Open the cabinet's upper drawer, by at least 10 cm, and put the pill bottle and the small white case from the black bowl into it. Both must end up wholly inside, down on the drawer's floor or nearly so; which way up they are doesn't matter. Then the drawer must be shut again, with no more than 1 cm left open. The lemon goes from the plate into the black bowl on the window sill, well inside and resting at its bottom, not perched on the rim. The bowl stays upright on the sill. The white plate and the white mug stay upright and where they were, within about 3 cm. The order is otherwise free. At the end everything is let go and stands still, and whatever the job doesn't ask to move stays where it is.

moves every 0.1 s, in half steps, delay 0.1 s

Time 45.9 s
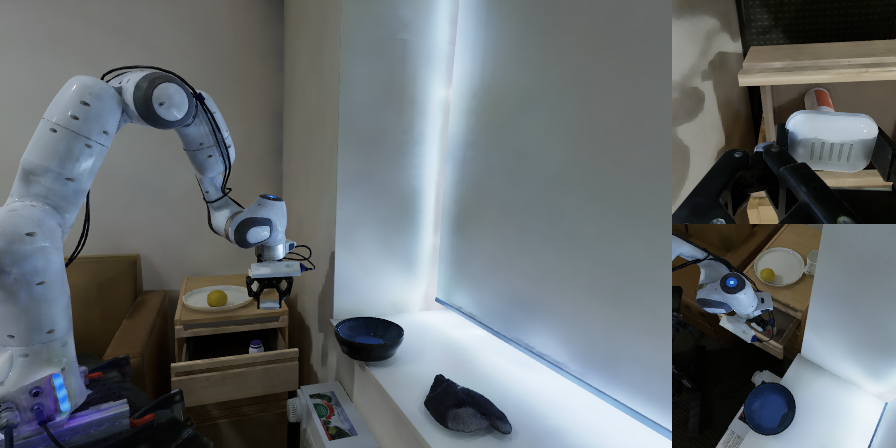C508 R450608538494598519402498478060e405467455

R421526527497498493490
R421528527497498495490
R427530528497498495490
R427534530497498495490
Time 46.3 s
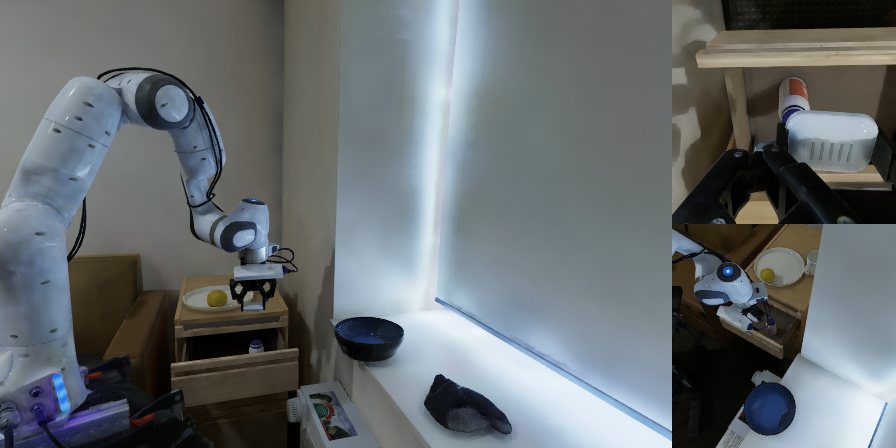C508 R437611543494598518403498475060e402467459

R427536532497498493490
R429538532497500493490
R428544534499500496490
R428550534499498496490
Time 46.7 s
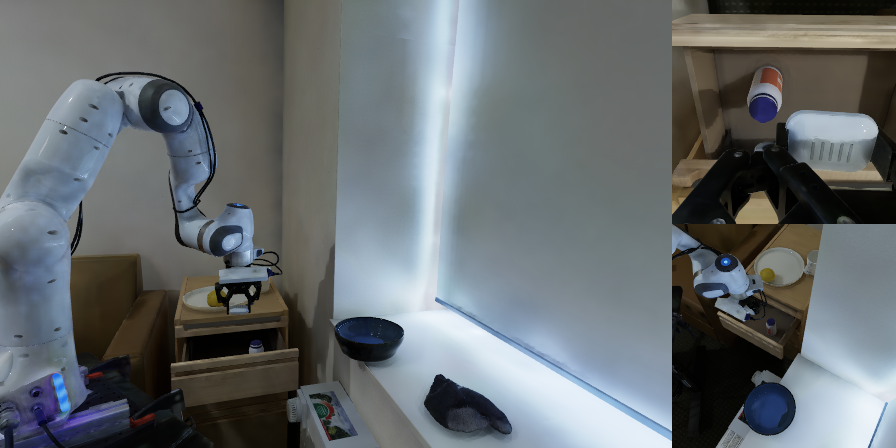C508 R424616547494598516404499472060e399469464

R435554533
R443566530
R449576531499500496490
R457580532
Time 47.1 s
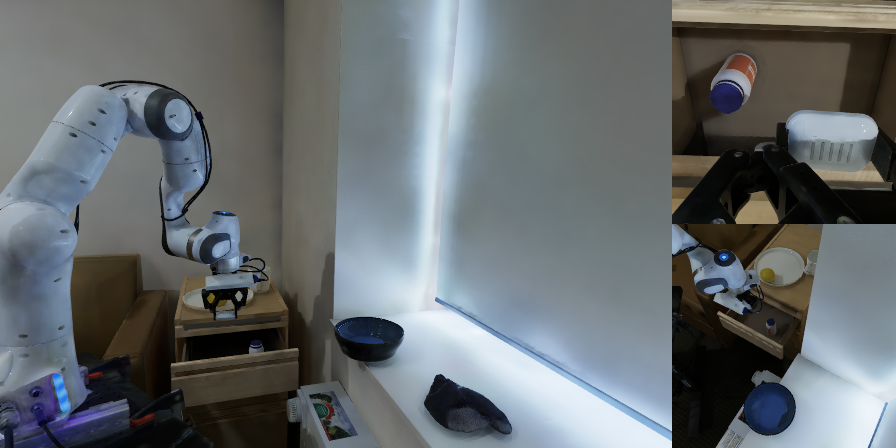C508 R413623550494599515405499470060e397472470

R469590534
R479598533
R487600532
R496606530
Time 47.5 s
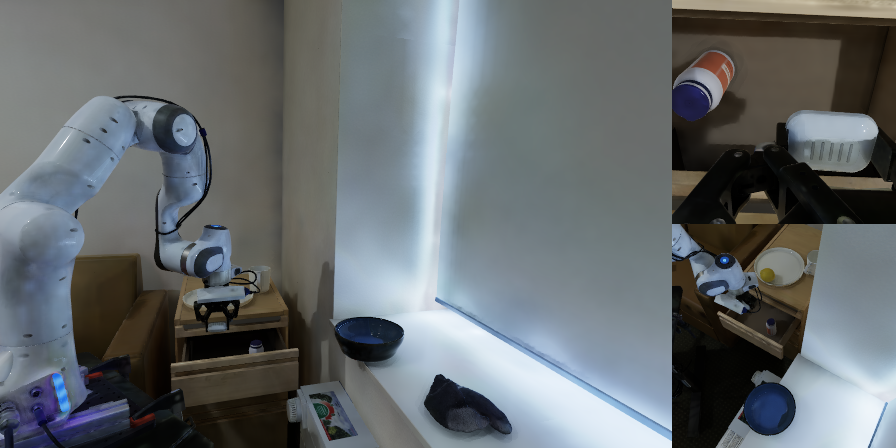C508 R407634552494599514405498469060e396480478

R500610530
R502608529
R504610529
R504610529
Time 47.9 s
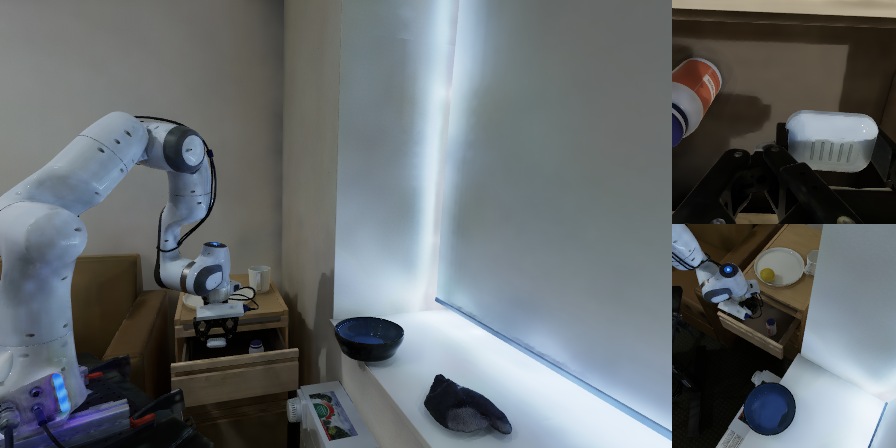C508 R406648553494599514405498470060e398490486

R504604529
R502582527
R502572527
R502562525
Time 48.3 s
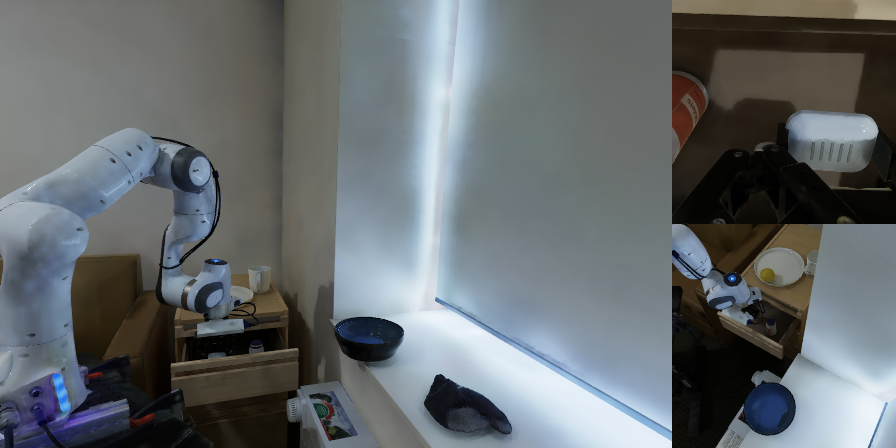C508 R405660554494599514405498470060e399501491

R503554523
R503550521
R503546519
R503540519
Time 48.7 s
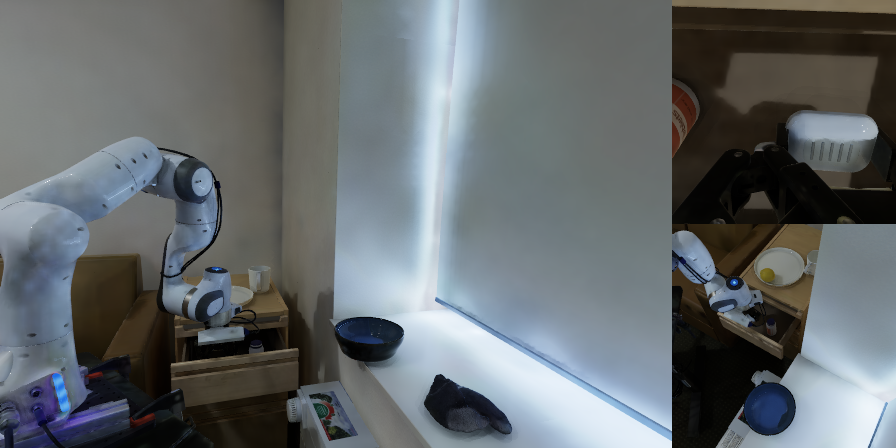C508 R405667555494599514404498471060e399507493

R502536516
R502534516
R502534514
R502532514
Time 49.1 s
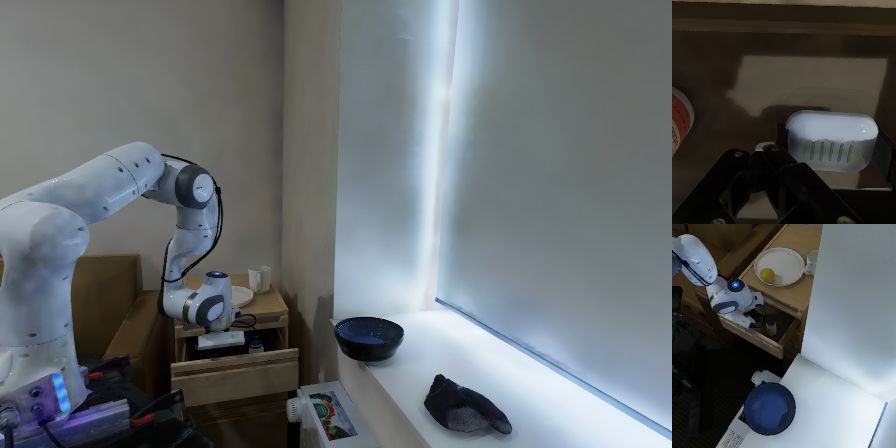C508 R405670556494599514404498471060e400511494

R502526512
R502520512
R502516512501498494518
R502514512501498494518
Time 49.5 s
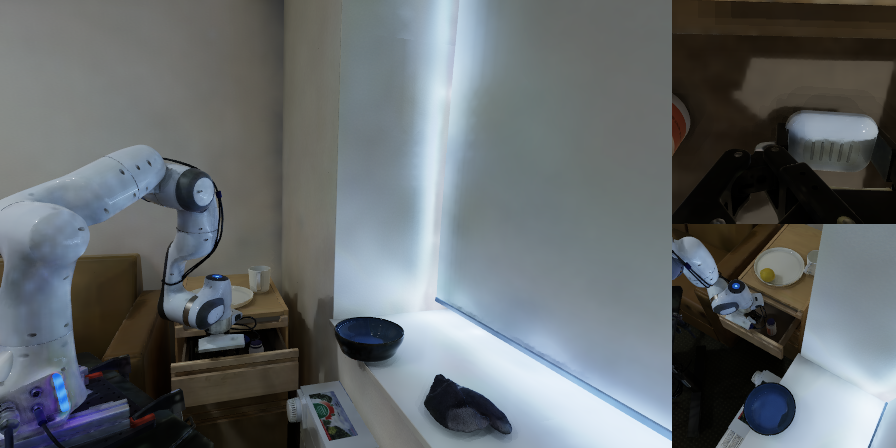C508 R405672556494599514404498471060e400513494

R500514512501498496518
R499512510503500496512
R499510504
R502508500
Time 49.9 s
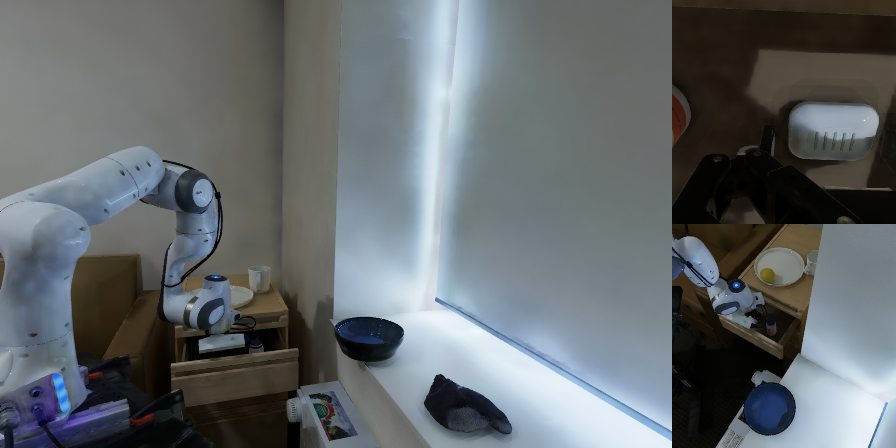C508 R405673557495599515405500470078e398514495

hold
hold
hold
R500496500
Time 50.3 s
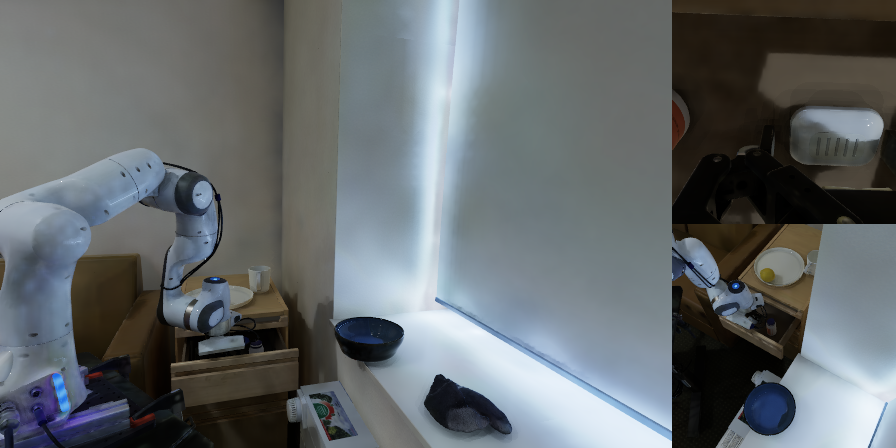C508 R406674557496599515405501470078e398515496

R498496500
R498496498
R498496498
R498496498
R498496498
R498496498
R499448494
R501400490
R501356482
R500326474
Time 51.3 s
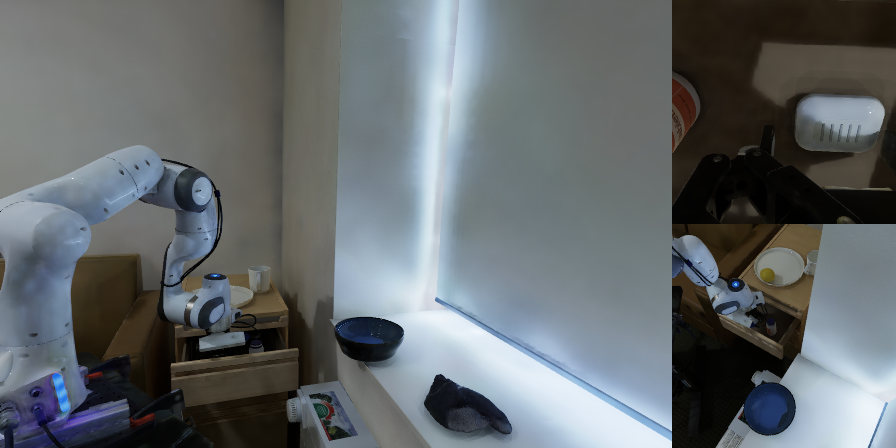C508 R407669559497599517405502470078e398511495

R495364465493500503500
R494368443491500505500
R496370429491500505500
R503392409497500508500
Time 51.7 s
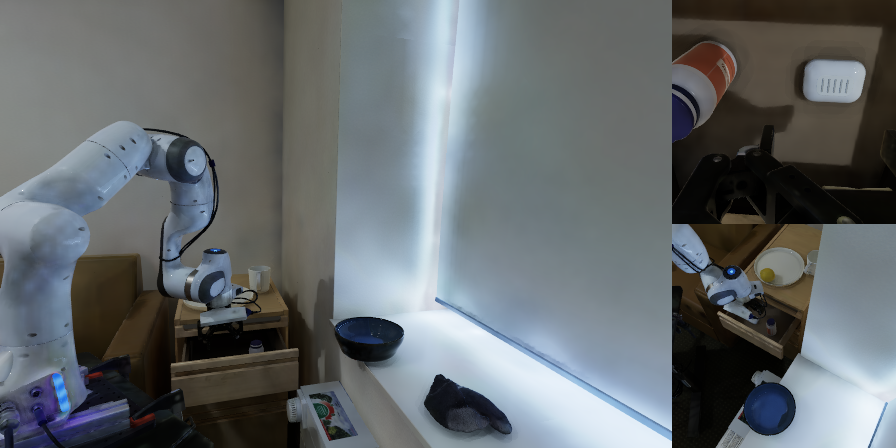C508 R408649558498598518405503470078e397494488

R509412394503500507500
R514436387507498507500
R517460385511494506500
R518476387513494506500
